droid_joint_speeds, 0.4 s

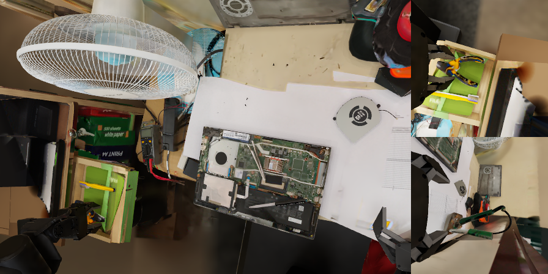R joints 54 -11 0 -116 -5 -16 4, 247 -223 104, 94 17 -29, 19 -98 2, 107. L joints 104 50 44 -124 161 -21 34, -7 551 62, -4 14 -99, 95 30 1, 44. Camera 325 -144 855, -5 44 -90, 18 -88 -44

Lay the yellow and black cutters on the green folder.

[0.00, 0.00, 0.00, 0.00, 0.00, 0.00, 0.00, 0.00, -0.18, -0.01, -0.12, 0.11, -0.06, 0.05, 0.06, 1.00]
